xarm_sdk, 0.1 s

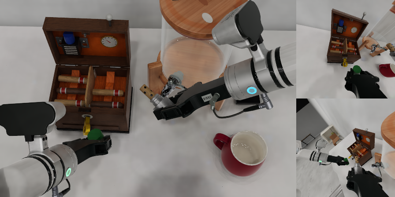R 363 -38 214, 5 72 -69, 73 -50 -47, 34. L 334 99 124, 50 -30 -81, -11 -95 28, 29. Camera 111 6 768, 44 -2 -90, -4 -100 0
right.set_servo_cartesian([362.5, -37.9, 213.7, -146.1, -33.2, 35.0])
right.set_gripper_position(464)
left.set_servo_cartesian([334.1, 99.5, 123.9, 160.6, -30.7, 3.5])
left.set_gripper_position(402)

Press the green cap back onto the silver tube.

right.set_servo_cartesian([362.4, -37.9, 213.5, -146.1, -33.2, 35.0])
right.set_gripper_position(270)
left.set_servo_cartesian([348.6, 86.2, 149.8, 155.0, -23.5, 8.1])
left.set_gripper_position(135)
